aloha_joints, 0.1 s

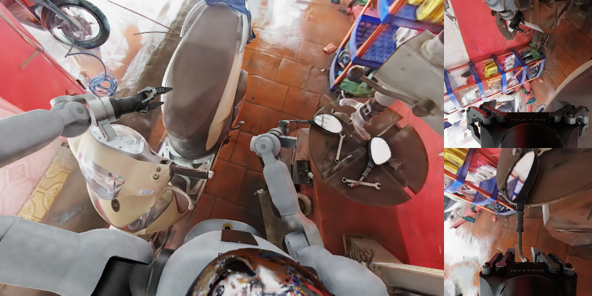R joints -52 86 5 90 66 30 70, 602 -223 41, 65 -44 -62, -72 -8 -69, 29. L joints 82 39 -6 -109 18 -20 -37, 508 270 330, 60 -70 -40, 0 49 -87, 102. Camera 95 34 962, 36 4 -93, 12 -99 0
[1.433, 0.673, -0.113, -1.896, 0.315, -0.345, -0.648, 1.00, -0.904, 1.498, 0.080, 1.564, 1.153, 0.532, 1.228, 0.29]

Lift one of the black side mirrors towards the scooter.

[1.433, 0.673, -0.113, -1.896, 0.315, -0.345, -0.648, 1.00, -0.890, 1.493, 0.086, 1.537, 1.175, 0.531, 1.208, 0.29]
